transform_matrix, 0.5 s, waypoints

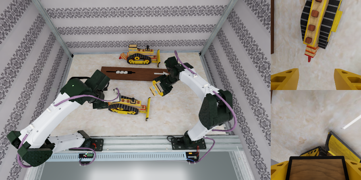R 312 -135 130, 6 46 -89, -81 -50 -31, 63. L 192 163 227, 29 -15 -94, -95 -10 -28, 44. Camera -102 2 848, 49 1 -87, -1 -100 -1
right matrix: 0.584 -0.810 0.058 0.312 -0.735 -0.497 0.461 -0.135 -0.344 -0.311 -0.886 0.130; gripper: 0.063
left matrix: 0.057 -0.955 0.292 0.192 -0.983 -0.105 -0.150 0.163 0.174 -0.279 -0.944 0.227; gripper: 0.044

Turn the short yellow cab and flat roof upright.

right matrix: 0.794 -0.561 0.234 0.342 -0.600 -0.662 0.449 -0.119 -0.097 -0.497 -0.862 0.145; gripper: 0.022
left matrix: -0.181 -0.971 0.158 0.184 -0.960 0.140 -0.242 0.091 0.212 -0.195 -0.957 0.190
